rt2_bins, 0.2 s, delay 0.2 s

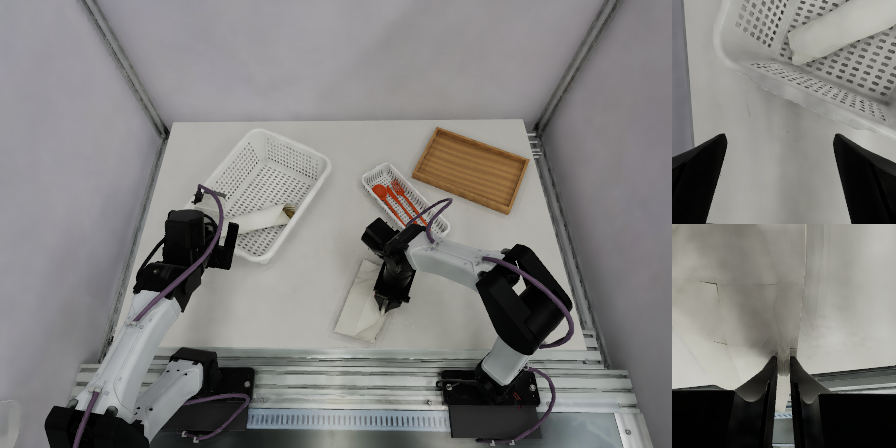R 179 -88 39, -1 7 -100, -35 -93 -6, 9. L 273 318 167, 75 14 -64, -7 -95 -30, 85. Camera -129 -3 983, 48 3 -87, 2 -100 -3

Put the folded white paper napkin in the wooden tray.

0 145 121 157 143 119 100 255 128 128 128 128 128 128 0
